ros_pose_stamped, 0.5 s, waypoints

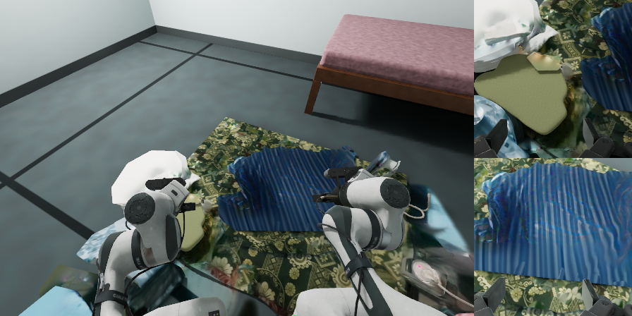R 351 -304 402, 49 0 -87, -1 -100 -1, 89. L 353 278 395, 47 1 -88, 2 -100 0, 89. Camera -53 72 1128, 66 -4 -75, -7 -100 -1
right_pose: {position: {x: 0.3512, y: -0.3037, z: 0.4023}, orientation: {x: -0.967, y: 0.004, z: -0.254, w: 0.003}}
right_gripper: {position: 0.0892}
left_pose: {position: {x: 0.3532, y: 0.2776, z: 0.3950}, orientation: {x: -0.970, y: -0.008, z: -0.245, w: 0.002}}
left_gripper: {position: 0.0892}

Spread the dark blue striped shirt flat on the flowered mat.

right_pose: {position: {x: 0.3621, y: -0.3695, z: 0.3664}, orientation: {x: -0.969, y: 0.012, z: -0.247, w: -0.003}}
right_gripper: {position: 0.0821}
left_pose: {position: {x: 0.3824, y: 0.2566, z: 0.3601}, orientation: {x: -0.971, y: -0.002, z: -0.238, w: 0.002}}
left_gripper: {position: 0.0821}
